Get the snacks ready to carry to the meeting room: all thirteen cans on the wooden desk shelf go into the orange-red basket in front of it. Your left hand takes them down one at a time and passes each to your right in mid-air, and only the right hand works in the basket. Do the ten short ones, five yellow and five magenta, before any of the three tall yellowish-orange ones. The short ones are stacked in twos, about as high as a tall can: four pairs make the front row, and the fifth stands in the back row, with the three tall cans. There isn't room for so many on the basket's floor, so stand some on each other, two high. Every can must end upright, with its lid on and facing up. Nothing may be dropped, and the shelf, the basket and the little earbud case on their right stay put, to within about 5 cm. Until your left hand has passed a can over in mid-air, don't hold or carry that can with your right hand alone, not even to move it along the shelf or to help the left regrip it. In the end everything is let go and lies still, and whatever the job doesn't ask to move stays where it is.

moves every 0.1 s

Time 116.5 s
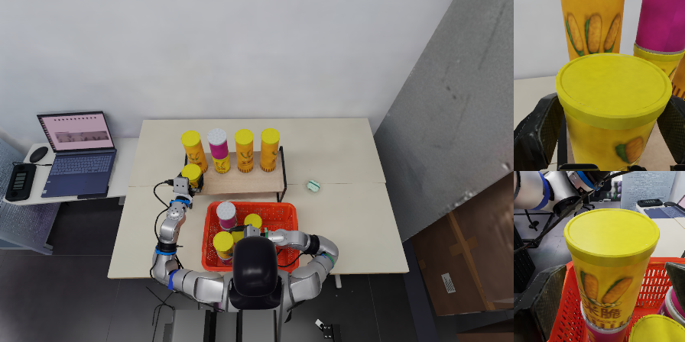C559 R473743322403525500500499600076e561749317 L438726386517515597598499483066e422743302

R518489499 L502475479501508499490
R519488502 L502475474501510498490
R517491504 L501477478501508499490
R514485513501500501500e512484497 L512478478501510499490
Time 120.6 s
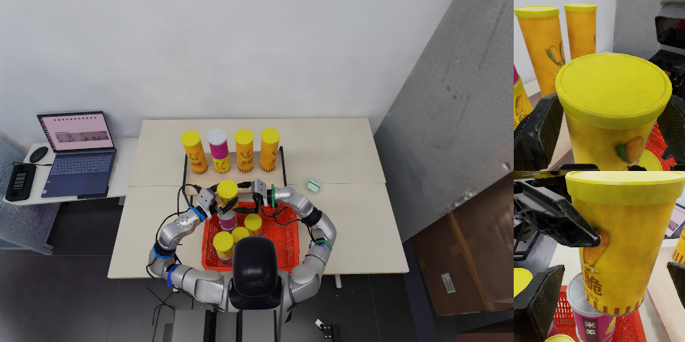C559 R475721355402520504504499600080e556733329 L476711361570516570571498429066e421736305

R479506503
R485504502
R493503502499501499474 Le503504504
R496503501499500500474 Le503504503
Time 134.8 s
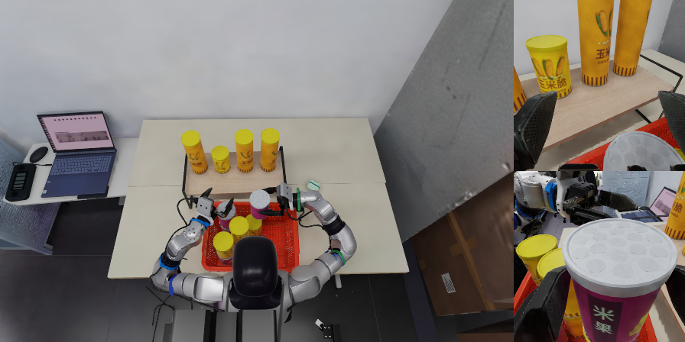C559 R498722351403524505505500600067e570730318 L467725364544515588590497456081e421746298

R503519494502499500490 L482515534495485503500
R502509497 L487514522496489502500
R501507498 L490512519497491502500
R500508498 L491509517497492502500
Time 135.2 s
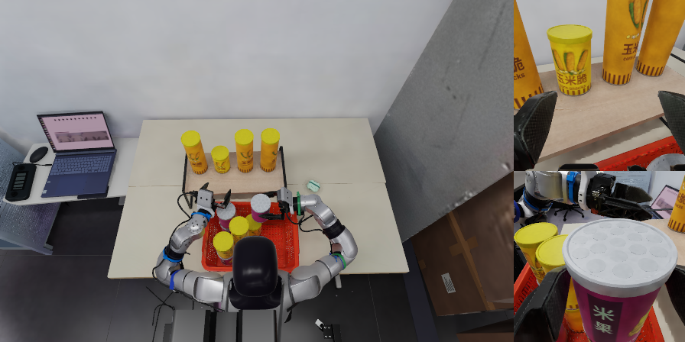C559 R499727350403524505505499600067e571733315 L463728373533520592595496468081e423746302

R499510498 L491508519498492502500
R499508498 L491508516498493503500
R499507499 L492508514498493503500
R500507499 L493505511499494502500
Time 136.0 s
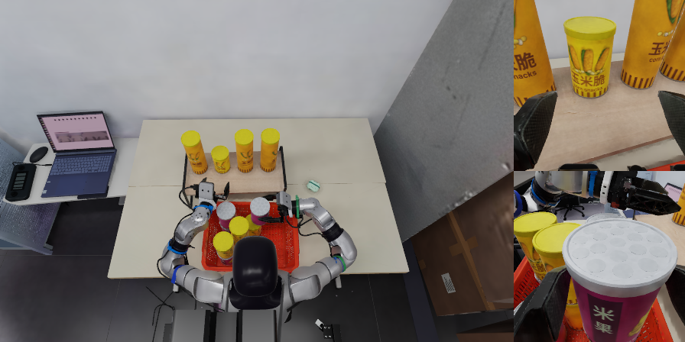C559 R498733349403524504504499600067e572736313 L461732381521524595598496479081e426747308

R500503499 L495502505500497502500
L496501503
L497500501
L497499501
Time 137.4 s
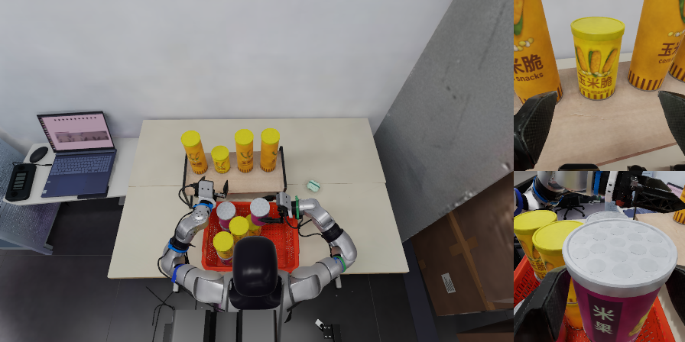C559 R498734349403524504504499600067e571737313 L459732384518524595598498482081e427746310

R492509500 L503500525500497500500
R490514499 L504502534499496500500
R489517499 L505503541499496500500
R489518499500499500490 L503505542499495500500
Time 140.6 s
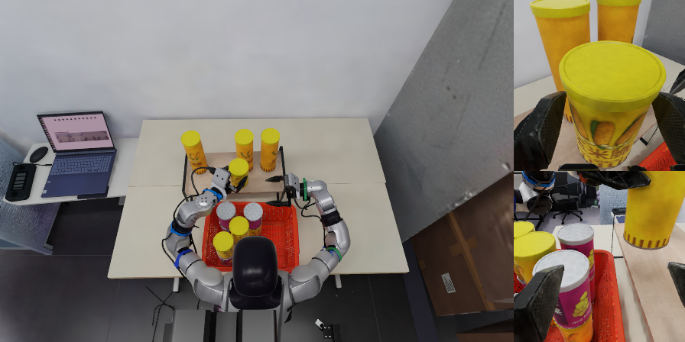C559 R505725364402521504503497600080e566732322 L483712380556524579582500442066e432732322

R502489520498502500500 L520495494497510499490
R502491516 L516496495498508499490
R502492513 L513497496498507499490
R501492510 L510498497498505499490e508500506
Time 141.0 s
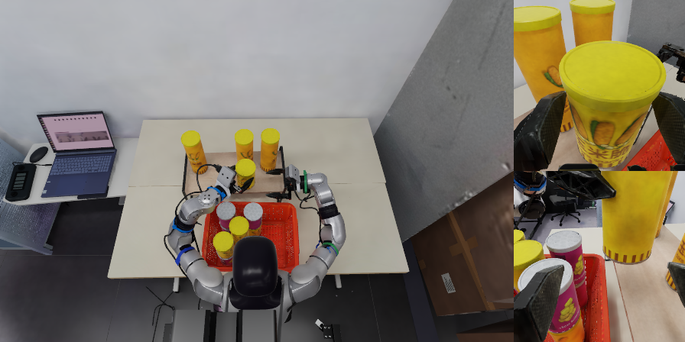C559 R505722369402521505505499600080e562729326 L489711378564525573576499434066e434730324

R500493509 L509498498498504499490e508500506
R500494508 L507497498499503499490
R500493507 L504495500500503499490
R500493507 L506496499499503499490
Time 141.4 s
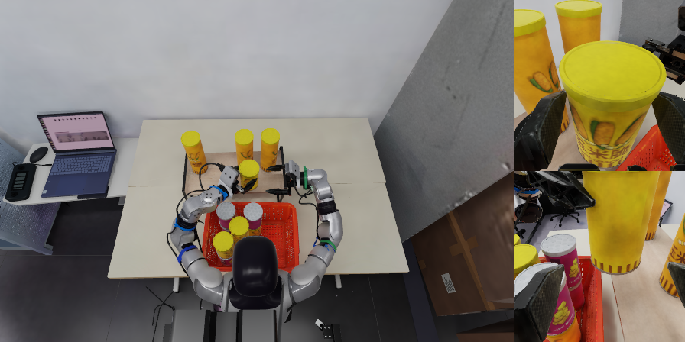C559 R505720372402521505505499600080e560727328 L492709377567526570573499431066e436730326

R500494506 L505497500499503499490
R500496503 L504500499
R500497501
R499497500
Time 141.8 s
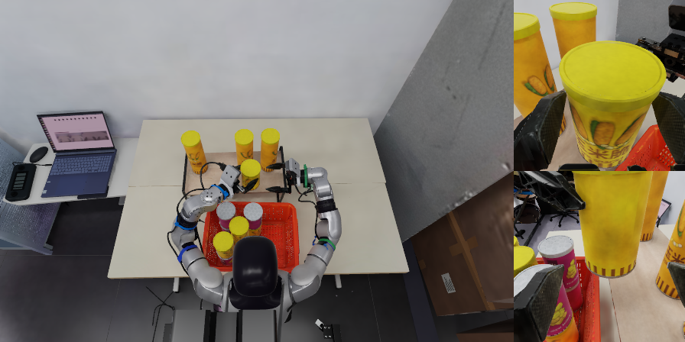C559 R505720373402521505506500600080e559726329 L493709377568526568571499430066e437729326

R499497500
R499497499
R499497499
R499497499
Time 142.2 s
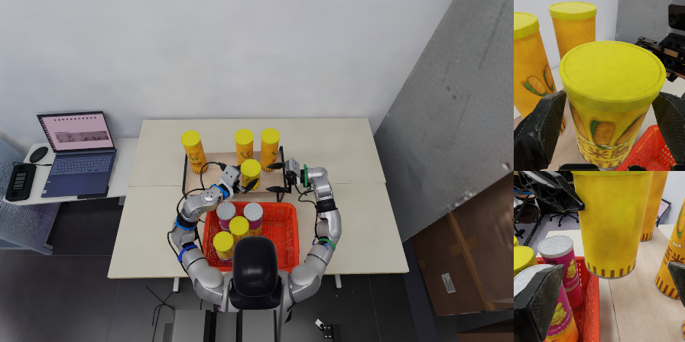C559 R505720374402522505505499600080e558726329 L493709377568526568571498430066e437729326

R499498499
hold
hold
hold
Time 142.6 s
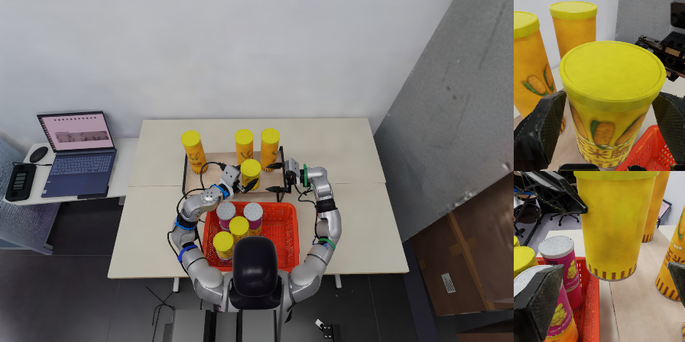C559 R505719373403522505505499600080e558725329 L493709377568526568571498430066e437729326

hold
R495500501
R490501501500500501500
R478502502
R469502503
R467504503
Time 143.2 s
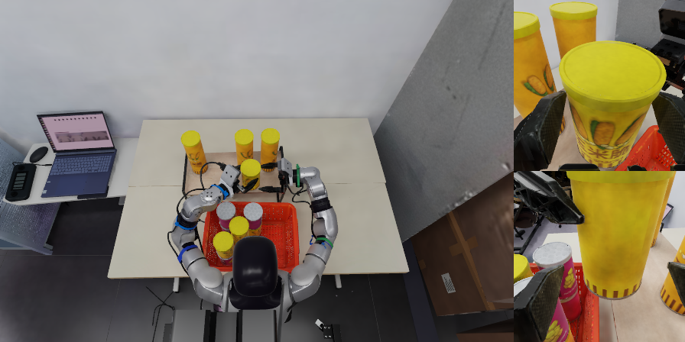C559 R497720374402521505505499600080e556726330 L493709377568526568571498430066e437729326

R470503503
R479502502
R485501502
R492500502501501500474
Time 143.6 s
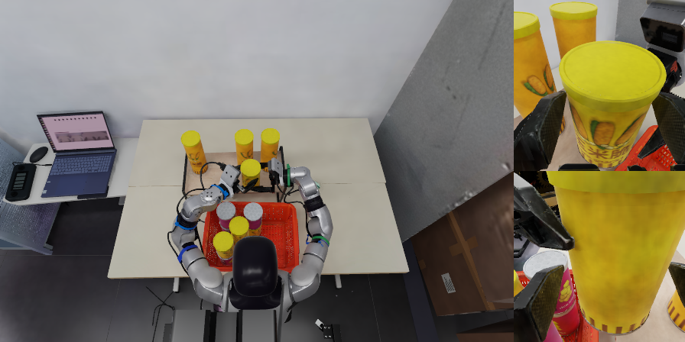C559 R490720374402520505505499600075e552727332 L493709377568526568571498430066e437729326

R496501501501501500474
R499500501500501500484
R499500500500500500489
R498500500500500500488
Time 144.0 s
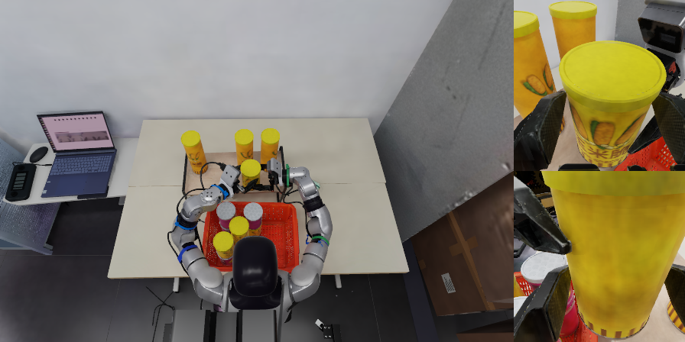C559 R490721374402521505505498600066e552727332 L493709377569526568571497430066e437729326

R498500500500500500488
L500499500500500500517
L499499499500500500517
L497500497500500500513
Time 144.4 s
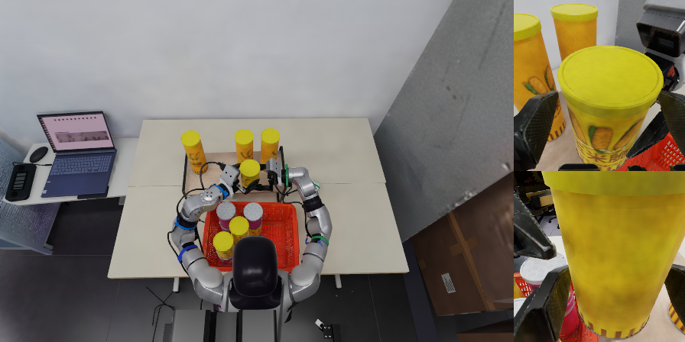C559 R489721375402521505505499600066e552727332 L492709377568525569571497430080e436729326

L494501495
L488502488
L482503482
R506498492 L475502480500499501500
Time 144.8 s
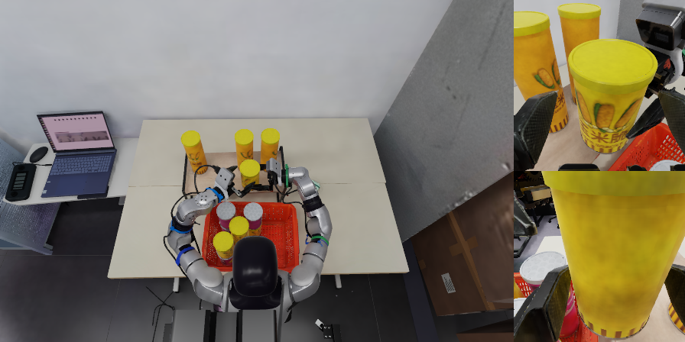C559 R490721374402521506505499600066e553727332 L487709374568524569572497431081e433730323

R511498484 L471500481500498501500
R515497474 L466496489501494500500
R515496469500498501490 L462494496502492499500
R511496475 L471495499501493499500
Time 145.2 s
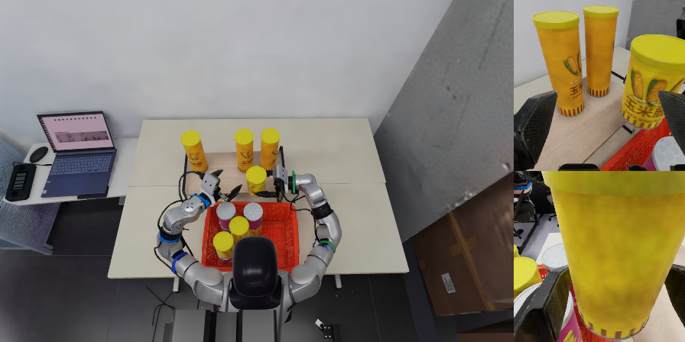C559 R495721368403522506506498600066e560729328 L477707371563523574576497435081e427730317

R511497472 L473495505501493500500
R514498468500498501490 L473496509501492500500
R518499462 L467497514501489500500
R511496472 L476499511500492500500
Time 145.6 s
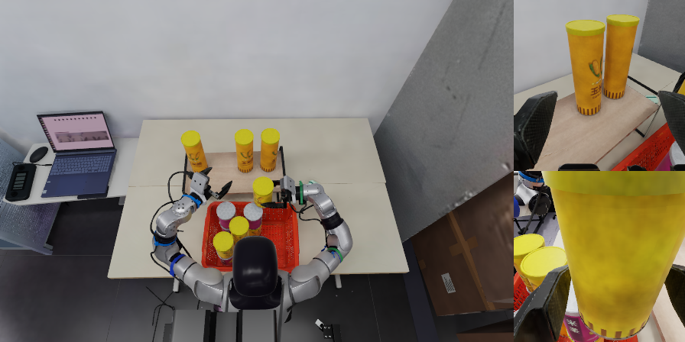C559 R500721358403522505505498600066e568731320 L468704372558519579581498442081e425730314

R509499471 L477498513500492500500
R510502468500498502490 L476498516500491500500
R514505461 L471496520501489499500
R509499471501498502490 L478498515501492500500
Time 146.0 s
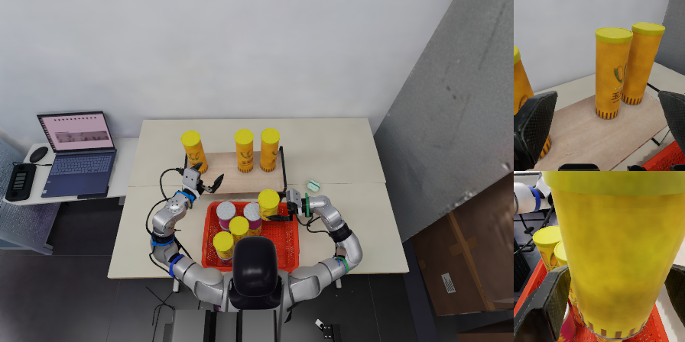C559 R505724345403522503503500600066e575732310 L459702377549517585587497450081e424729314

R505502471 L479499516501492500500
R503507469501498502490 L477498518501492501500
R503513462 L474497522501490500500
R501506473 L479499517500492501500
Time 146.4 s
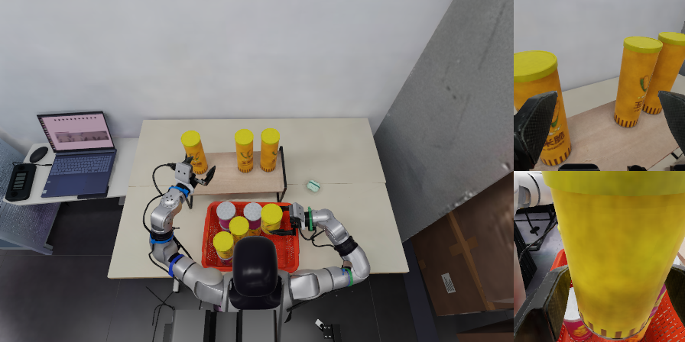C559 R507728334402522501501501600066e579734299 L452700383542514590591497458081e424728314

R495509476502498501490 L481499518500493501500
R491516478 L479499520500492501500
R489525474 L475498522501490501500
R491520481 L480500517500492501500
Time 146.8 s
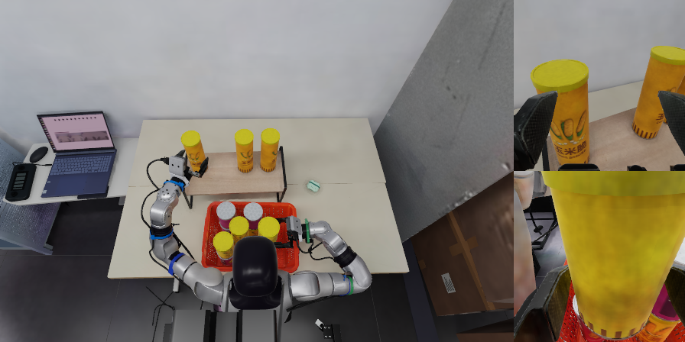C559 R504733325402521499499499600066e579737293 L445698389534512593594497466081e425726315

R490517487501499500490 L484501515500494501500
R489517492 L487501514500495501500
R489519493 L488501513500495501500
R490517494 L490501511500496501500
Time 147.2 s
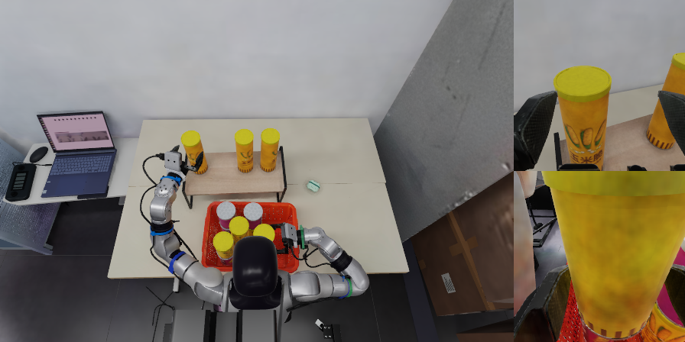C559 R500738322402521499498497600066e578741292 L441697393528510595596497472081e426724316

R492514495 L492501509499497501500
R494513496 L493502507
R495511496 L494502506499498501500
R495510496 L495503505
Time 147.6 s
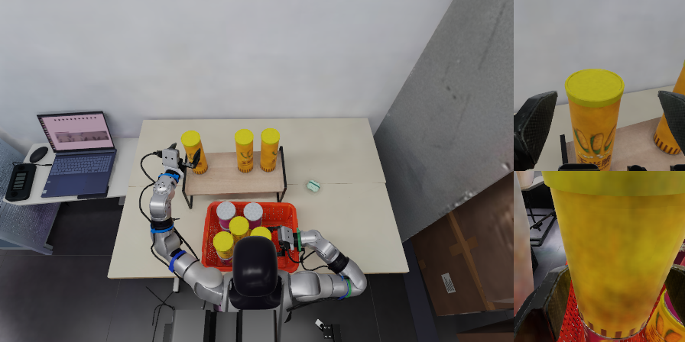C559 R498741321402521499498496600066e577743292 L438697395526510596597496474081e427723317

R495510495 L496501505500498501500
R495510495 L496501505
R496509496 L497501504500498501500
R498506497 L498502502
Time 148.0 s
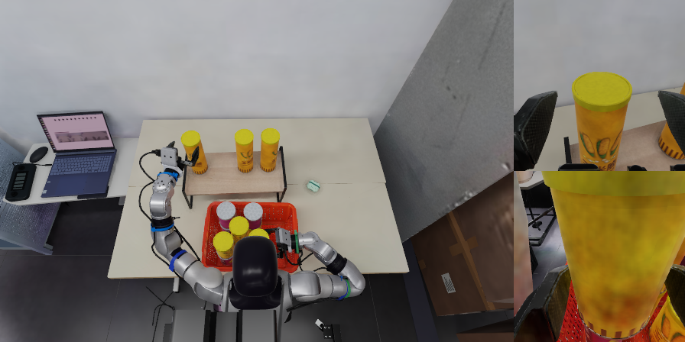C559 R496743320402521499498496600066e577745291 L437696397525509596597496476081e427723318

R500505498e502497499
R500503498
R500503498497500500490 L501502500
R500503499497500501490 L501502500
